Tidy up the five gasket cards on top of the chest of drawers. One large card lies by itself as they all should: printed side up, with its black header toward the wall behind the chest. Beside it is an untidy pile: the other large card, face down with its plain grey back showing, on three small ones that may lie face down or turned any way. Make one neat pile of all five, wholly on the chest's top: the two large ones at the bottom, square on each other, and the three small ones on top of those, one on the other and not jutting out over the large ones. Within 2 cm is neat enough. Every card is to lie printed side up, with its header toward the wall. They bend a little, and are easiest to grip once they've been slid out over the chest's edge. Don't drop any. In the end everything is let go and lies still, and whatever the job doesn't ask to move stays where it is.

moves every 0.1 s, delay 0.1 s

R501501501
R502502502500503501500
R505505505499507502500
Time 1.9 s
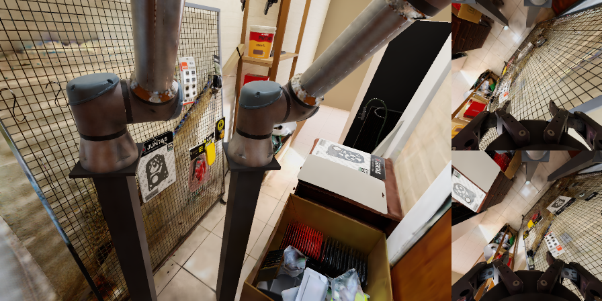C532 R525493497490588547401498484087 L420490480488586549402497481088

R509509508498511503500
R514513512497517504500
R519517516497522505500
R524521519496527507500
R529524521496531508500
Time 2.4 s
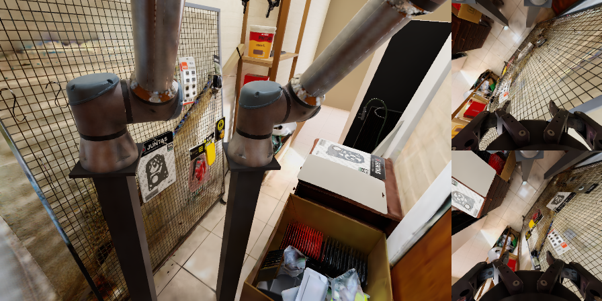C532 R528496500493588546400495496087 L420490480488586549402497481088

R534528523496536509500
R540532524496540510500
R546536524496544511500
R551540523496547512500
R557544522496550512500
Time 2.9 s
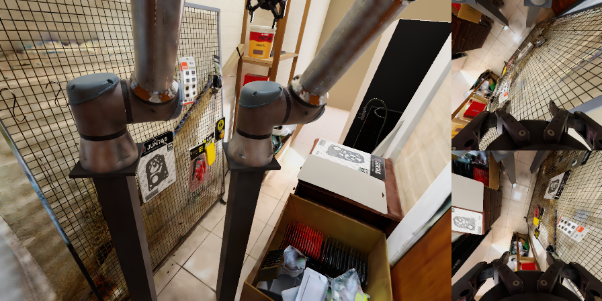C532 R540506507503590543409485538087 L420490480488586549402497481088

R562547520497553512500
R567550517497556513500
R572553513498559513500
R576556508499561513500
R579558503500563512500
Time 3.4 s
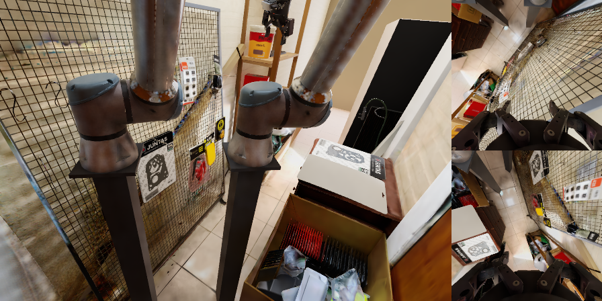C532 R557518512512592536441477578087 L420490480488586549402497481088

R581560497500564512500
R583562491501564511500
R584563484502565511500
R584564478503565510500
R583564472503565509500
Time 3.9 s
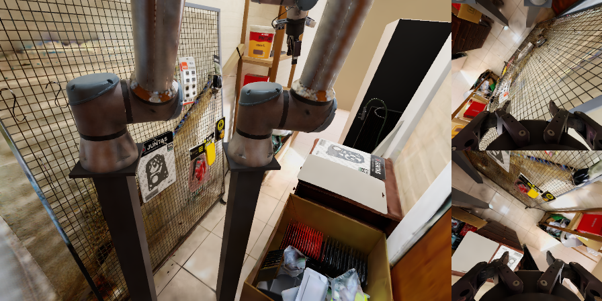C532 R584538510522595524511473596087 L420490480488586549402497481088

R582564467504565508500
R579563461504564507500
R576562457504563506500
R571561452504561506500
R567559449504559505500
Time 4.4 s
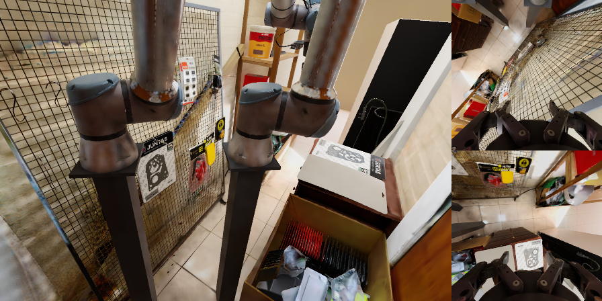C532 R605555501526596513565473571087 L420490480488586549402497481088

R562557447504557504500
R556554446504554503500
R551551446504551502500
R545548446504548501500
R540544448503544501500
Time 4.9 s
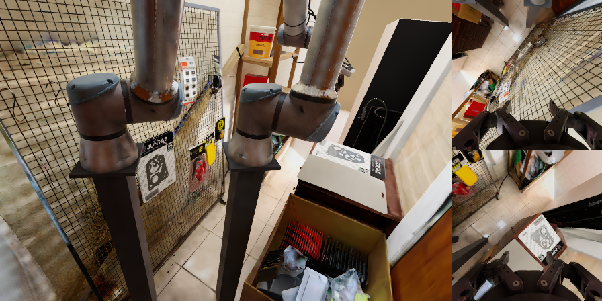C532 R624573484526596500595474517087 L420490480488586549402497481088

R534540451503540500500
R529535455503536500500
R524530460502531500500
R519525466502526500500
R515520473501520500500
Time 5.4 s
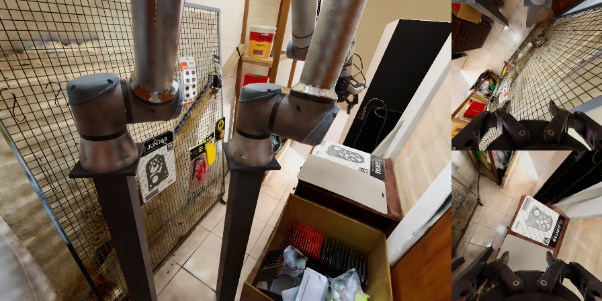C532 R633583472525597494595474482087 L420490480488586549402497481088

R510515480501515500500
R507510487501509500500
R504506492500505500500
R502503495
R501502497
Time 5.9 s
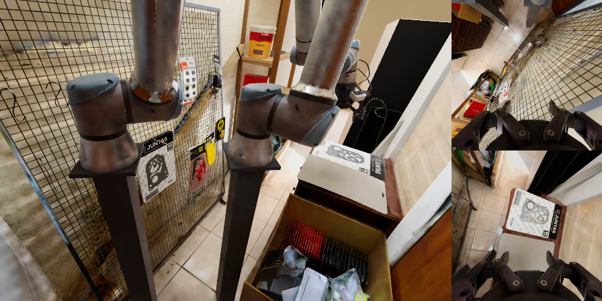C532 R636587466524597491591475468087 L420490480488586549402497481088

R500501498
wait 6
R507503497500501499500
R523513488500502497500
R546528471499504493500
R569544450498506490500
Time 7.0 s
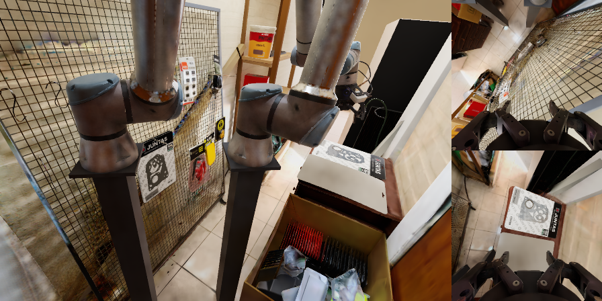C532 R638589464525596490590474467087 L420490480488586549402497481088

R587558426497509487500
R572549435497508489500
R573555417496509488500
R568558403494510487500
R552546420495508490500
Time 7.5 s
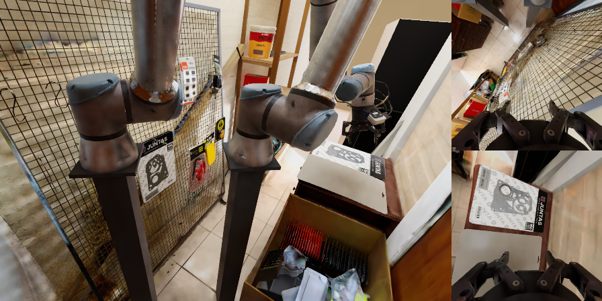C532 R659604446534593485584463461087 L420490480488586549402497481088

R547548411494508490500
R537543415494508491500
R528536426495507493500
R519525446497505495500
R511515467498503497500
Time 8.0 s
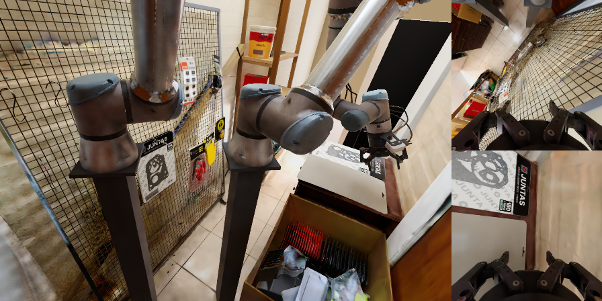C532 R672618420541588476576453456087 L420490480488586549402497481088

R506508483
R504503492
R503501497
R502500499
hold
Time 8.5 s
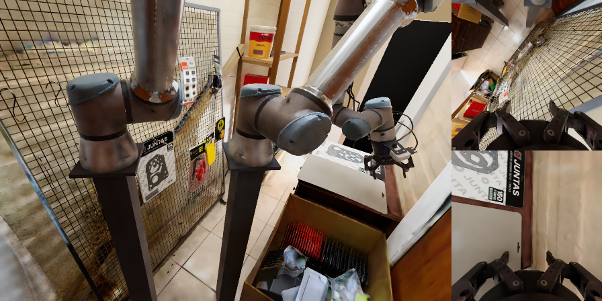C532 R674621413542587474575451455087 L420490480488586549402497481088

hold
hold
hold
R502505499500500500460
R504510497500500500460
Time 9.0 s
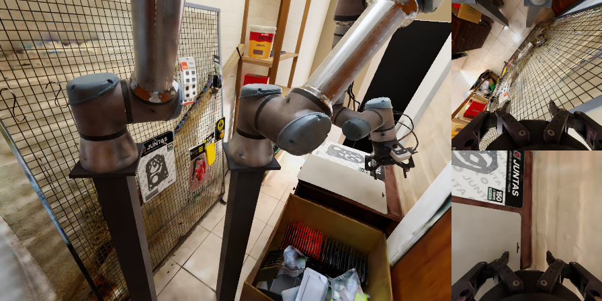C532 R674621413542587474575450455087 L420490480488586549402497481088

R506515495500500500460
R507518494
R508519493500500500460
R508520493500500500460
R509520493500500500461
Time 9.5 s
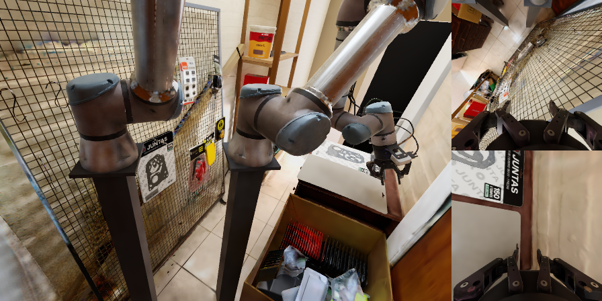C532 R676625412543587474574450456047 L420490480488586549402497481088

R509521493500500500461
R509521493500500500470
R509521492500500500485
R508521492
R508521492
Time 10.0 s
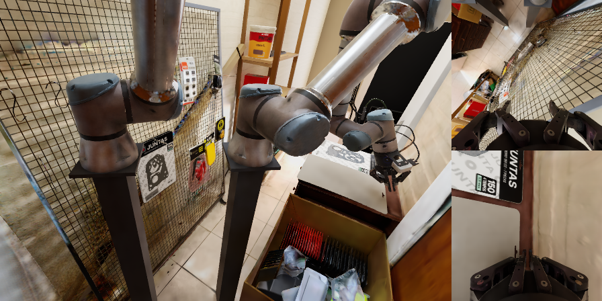C532 R679631409543587474574450456008 L420490480488586549402497481087

R506520494
R504519496
R502516498
R501514499
R500511500
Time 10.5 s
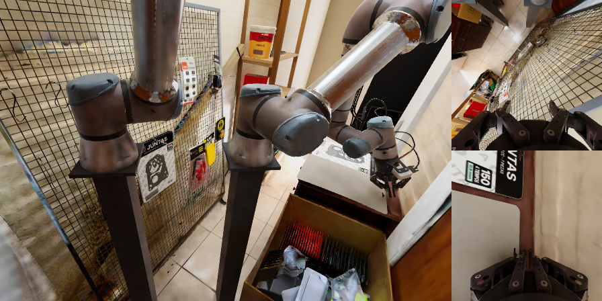C532 R681637408543587474574450456007 L420490480488586549402497481087

R499508500
R497506501
R496503502
R494502503
R492501504
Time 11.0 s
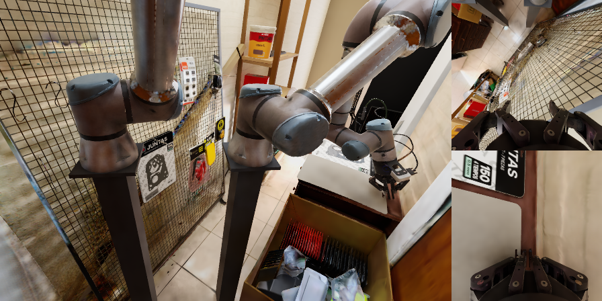C532 R680639408543587474574450456007 L420490480488586549402497481087

R490501505
R490501506
R489500506
R490499507
R487499508
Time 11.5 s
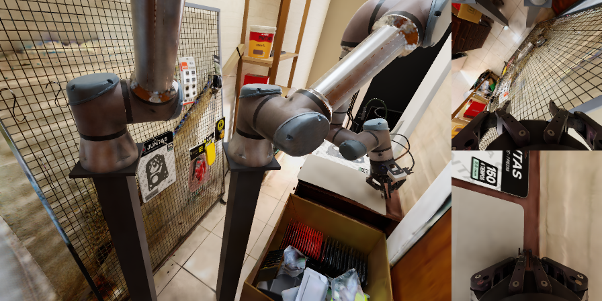C532 R678639410543587474574450456007 L420490480488586549402497481087

R485498509
R483498510
R481498511
R480498512
R480499512
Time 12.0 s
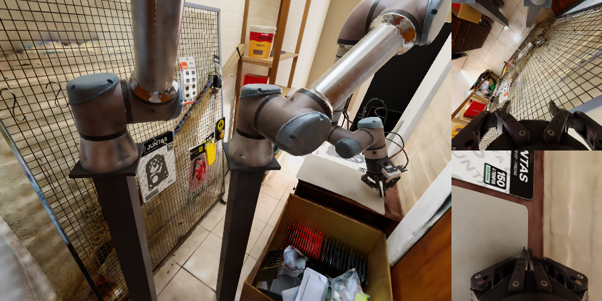C532 R674639412543587474574450456007 L420490480488586549402497481087

R480499512
R480499512
R485499509
R488499507
R491499505
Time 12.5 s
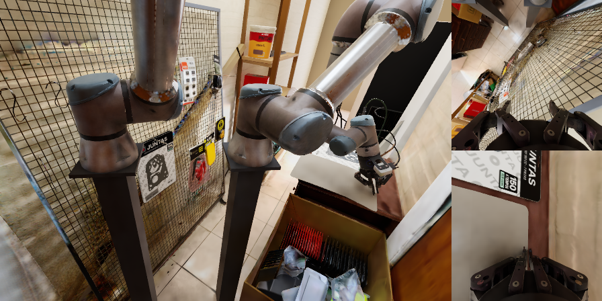C532 R668639415543587474574450456007 L420490480488586549402497481087

R494497503
R497494502
R498489501
R499484501
R498482501
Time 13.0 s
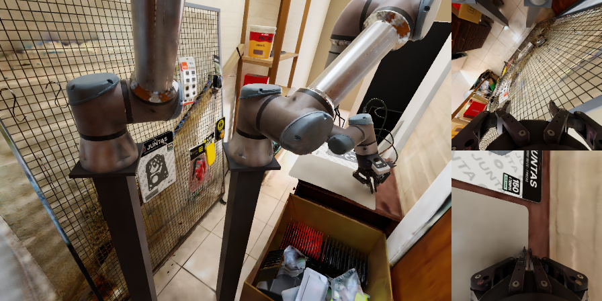C532 R667637416543587474574450456007 L420490480488586549402497481087

R496482502
R495482502
R494482503
R494483503
R494483503
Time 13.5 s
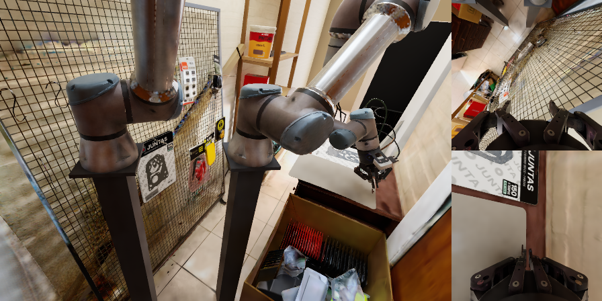C532 R666632417543587474574450456007 L420490480488586549402497481087

R495487503
R496491502
R497495501
R498497501
R498498501
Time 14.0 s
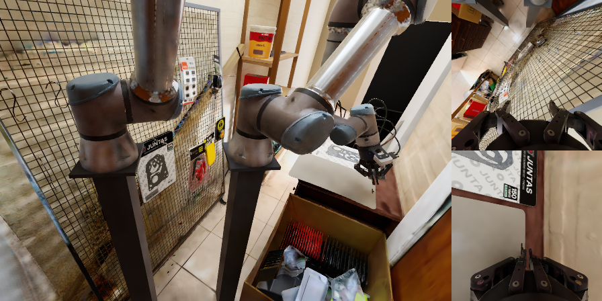C532 R665629417543587474574450456007 L420490480488586549402497481087

hold
hold
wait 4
R499501502
R493502511500501501500
R484504524
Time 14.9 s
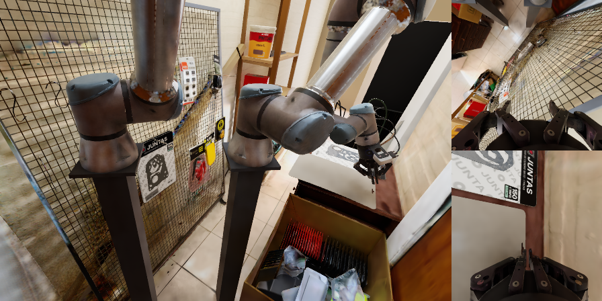C532 R665628418543587474574450456007 L420490480488586549402497481087

R472507539500501503500
R460508554500501504500
R446509565499502504500
R434509572498502504500
R422509575496502503500
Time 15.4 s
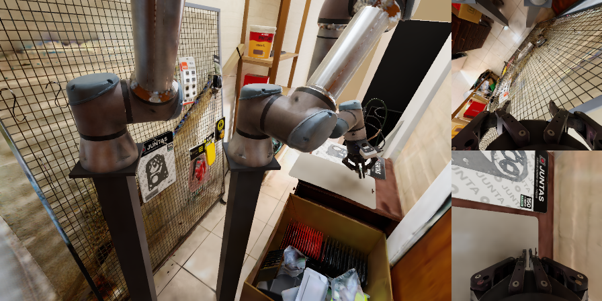C532 R656630430540588474575452455007 L420490480488586549402497481087

R413507573495502501500
R405505569493502499500
R401502561492502496500
R400498552492501493500
R402495542492500491500
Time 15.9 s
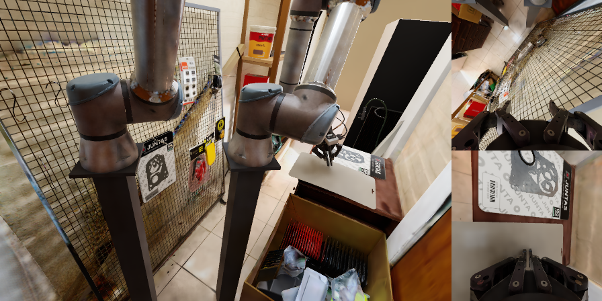C532 R627632454539586467574450456007 L420490480488586549402497481087

R407492532493499488500
R414489524493498486500
R422487516495498485500
R432486510496497484500
R442485506498497485500
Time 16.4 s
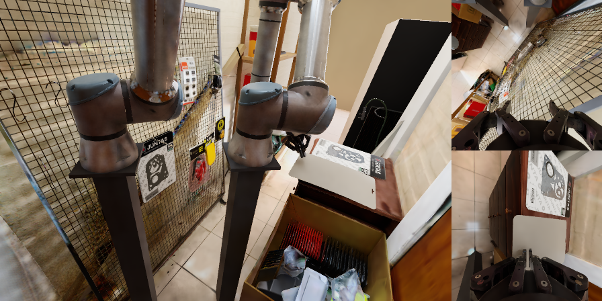C532 R603630463548579462569439460007 L420490480488586549402497481087

R453486503499496486500
R464488502500497488500
R475491501500497491500
R484494500500498494500
R491496500500499496500
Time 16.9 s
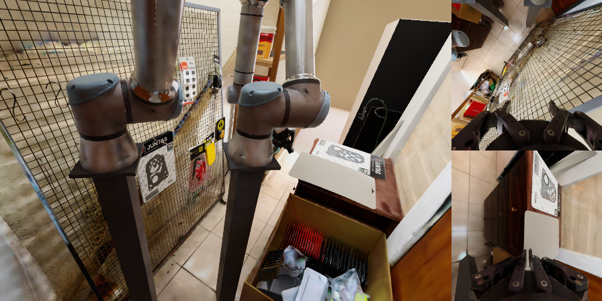C532 R589626464560571463561429464007 L420490480488586549402497481087

R496498500
R498499500
hold
hold
hold
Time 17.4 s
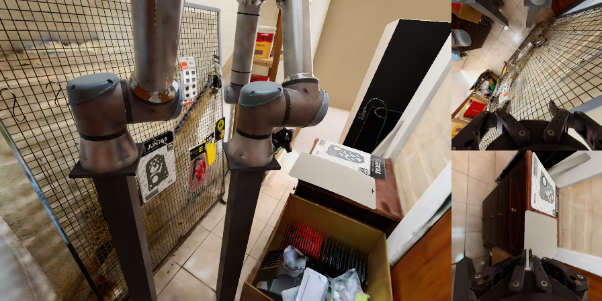C532 R588626464562569463559428464007 L420490480488586549402497481087

hold
hold
R503505499496500494524
R506509498492500488524
R508514498489500482524
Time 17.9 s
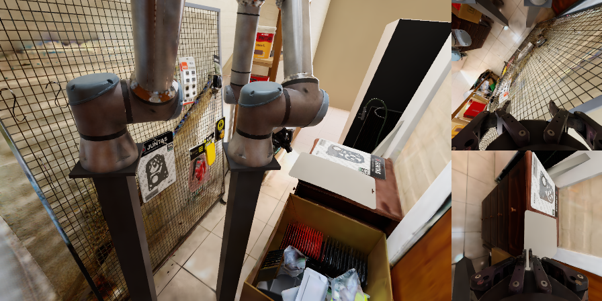C532 R588626464563567462557426465007 L420490480488586549402497481087

R510517498486500477524
R511518498485500475512
R511519498485500474500
R511519498485500474500
R510518498485500475500
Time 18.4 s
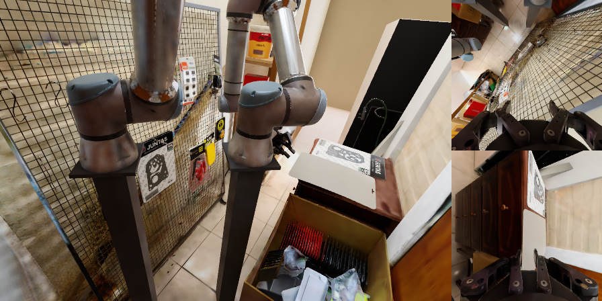C532 R591631463577544453537410477032 L420490480488586549402497481087

R508515499488500480500
R507514498488500480500
R507513498489500481500
R506511497489500482500
R507509497490500483500
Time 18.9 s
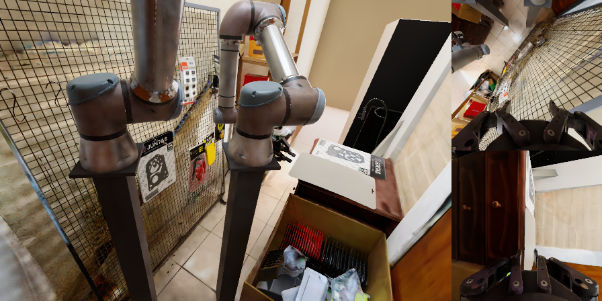C532 R594635462583520448517402490032 L420490480488586549402497481087

R508507496491500485500
R508506496492500487500
R508505496493500489500
R508503495495500492500
R507502495497500495500
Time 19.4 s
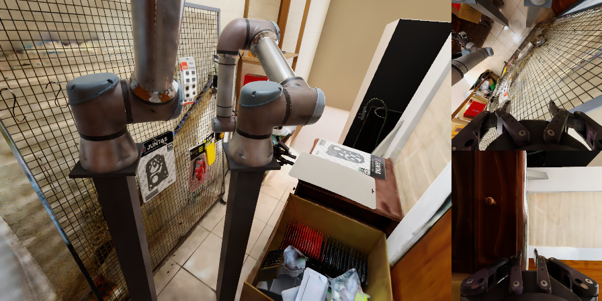C532 R595637461585504448504400498032 L420490480488586549402497481087

R507502496499500497500
R506501496
R506501496
R506501496
R506501496
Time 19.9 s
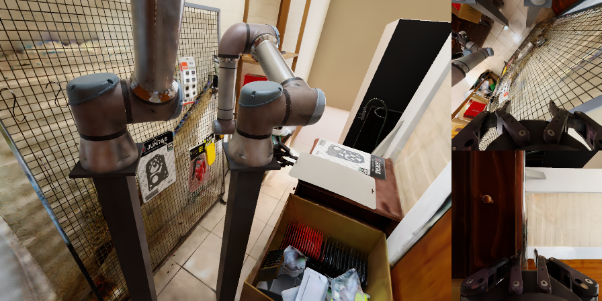C532 R597637460585500448500400500032 L420490480488586549402497481087

R505501496
R505501496
R504501497
R504501497
R504501497
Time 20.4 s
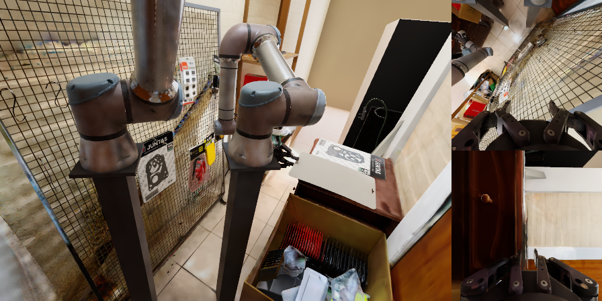C532 R599638459585500448500400499032 L420490480488586549402497481087

R504501497
R504501497
R504501497
R504500497
R504500496
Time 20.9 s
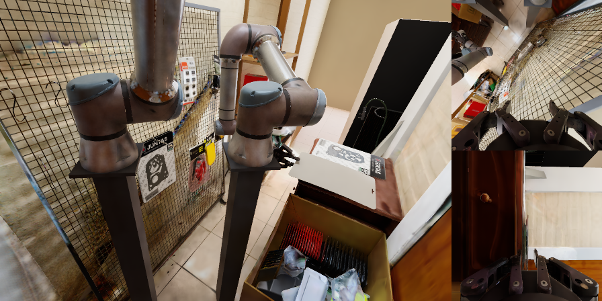C532 R600638459585500448500400499032 L420490480488586549402497481087

R504500496
R503501497
R502501498
R502501498
R501501498
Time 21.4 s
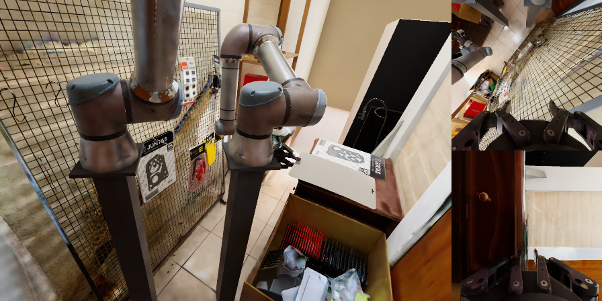C532 R601638458585500448500400499032 L420490480488586549402497481087

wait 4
R500500500500500500468
R500499500500500500468
R500499500500500500468
hold
R500500501500500500481
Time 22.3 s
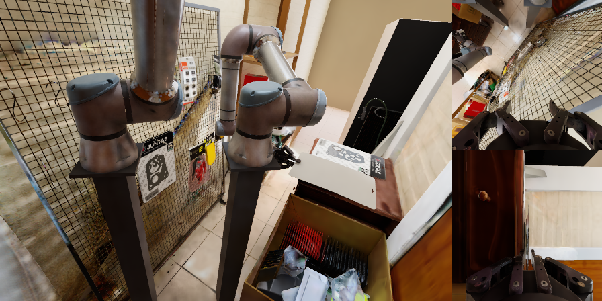C532 R601638458585500448500400500012 L420490480488586549402497481087

R500500501500500500494
R500500501500500500494
R500500501500500500494
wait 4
R500495500
R500490500
R500485500
R500481499
R500479499
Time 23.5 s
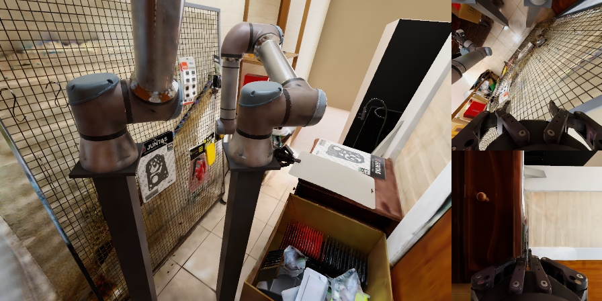C532 R601636458585500448500400499005 L420490480488586549402497481087

R500478499
R500478498
R500478498
R500478498
R500478498
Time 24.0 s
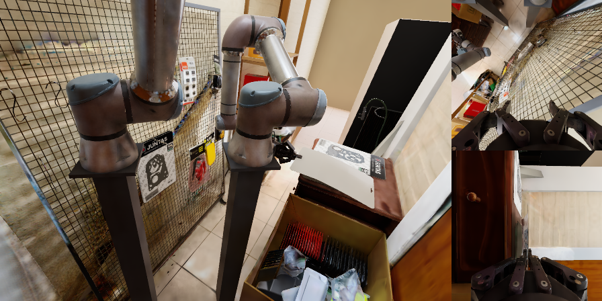C532 R601630458585500448500400499005 L420490480488586549402497481087

R500478498
R500478499
R500483499
R500488499
R500492498
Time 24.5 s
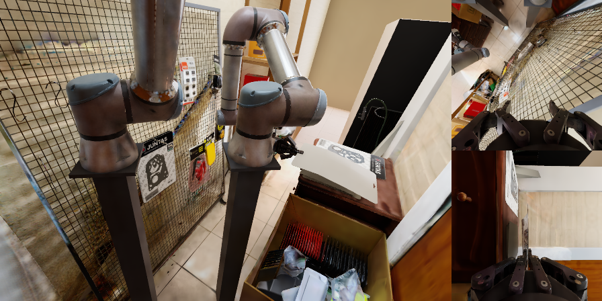C532 R601624458585500448500400499005 L420490480488586549402497481087

R500496498
R500498498
hold
hold
hold
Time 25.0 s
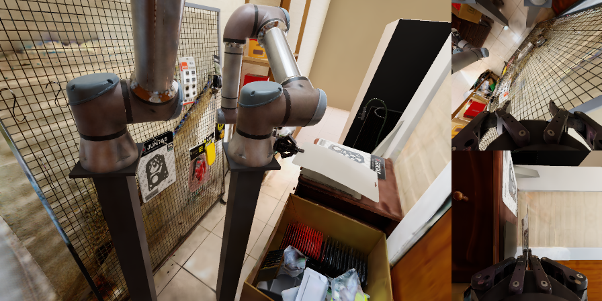C532 R601622458585500448500400500005 L420490480488586549402497481087

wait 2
R500500501500501501495
R498495504502504502495
R496486508504508505494
R494476513508513508494
R492464517511518512494
R491452520515522516494
R491439522519525520495
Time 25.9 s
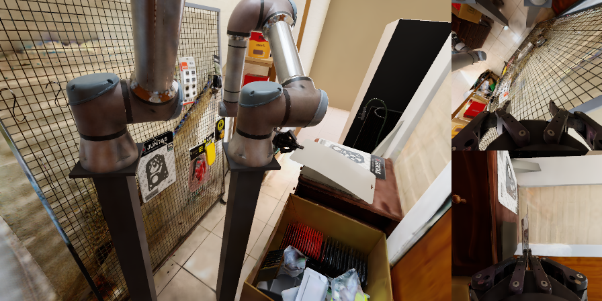C532 R599617460580508440506400494005 L420490480488586549402497481087

R491427521522526523494
R492416519525526526494
R493407516528525528495
R494399511531523530495
R495393505533521530495
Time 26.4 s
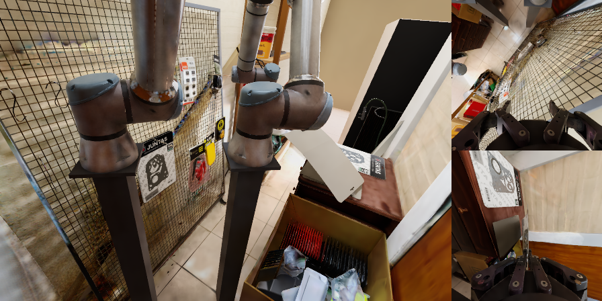C532 R596596466556540427524408468005 L420490480488586549402497481087

R495391498534518529494
R495391491535514527494
R494396486534511524495
R494403482532508520495
R493415480529505516494
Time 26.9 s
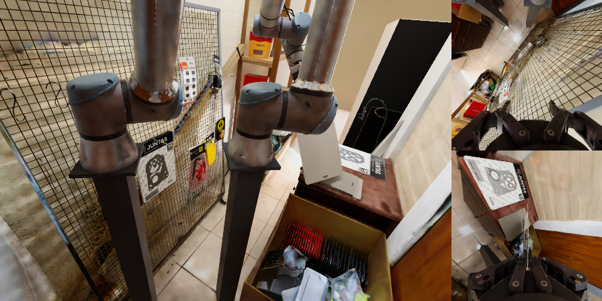C532 R594562466524578442539438432005 L420490480488586549402497481087

R494430481524503512495
R495448484518502509495
R497466489512501505495
R498480493507501503495
R499489496504500501494
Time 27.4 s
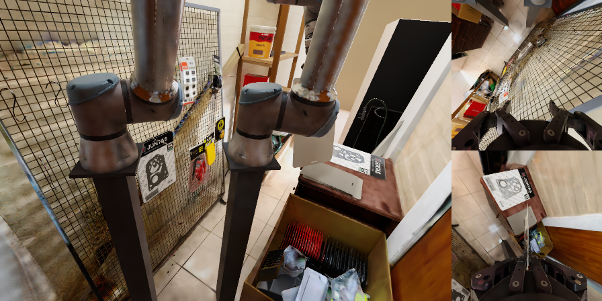C532 R593545461514590459542457420005 L420490480488586549402497481087

R500494498
R501496499
R501498499
hold
hold
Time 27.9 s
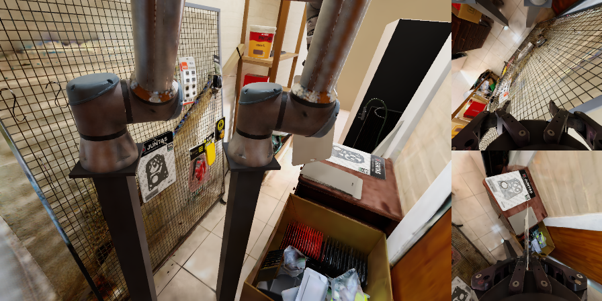C532 R592544461514591461543459420005 L420490480488586549402497481087

hold
R500500500498488505495
R500500500496476511495
R500500500493457519495
R500500500490442526495
R500500501489431531495
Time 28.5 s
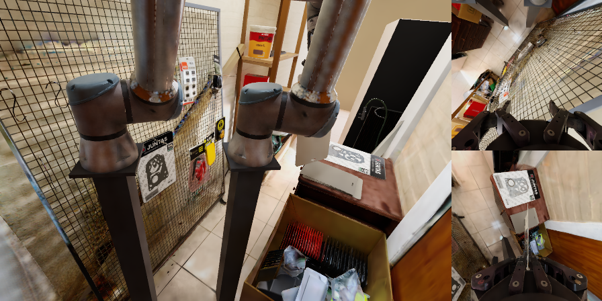C532 R593543460514591461559461430005 L420490480488586549402497481087

R500500501488424533495
R500501501488420535495
R499501501487418536495
R499501501487417536495
R499501501487415537495
